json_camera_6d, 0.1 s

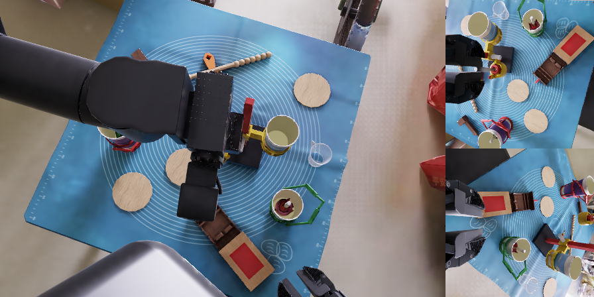R 138 252 773, -33 -35 88, 87 -48 14, 21. L -9 -11 716, 2 11 99, -99 -15 4, 9. Camera 941, 0 -28 -96
{"right": {"position": [0.138, 0.252, 0.773], "rotation": [-0.374, -0.804, -0.463, 0.865, -0.482, 0.138], "gripper": 0.021}, "left": {"position": [-0.009, -0.011, 0.716], "rotation": [-0.153, 0.983, -0.106, -0.988, -0.149, 0.040], "gripper": 0.009}}

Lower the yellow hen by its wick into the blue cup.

{"right": {"position": [0.138, 0.251, 0.773], "rotation": [-0.374, -0.804, -0.462, 0.866, -0.482, 0.137], "gripper": 0.022}, "left": {"position": [0.031, -0.020, 0.695], "rotation": [-0.154, 0.983, -0.096, -0.988, -0.150, 0.047], "gripper": 0.000}}
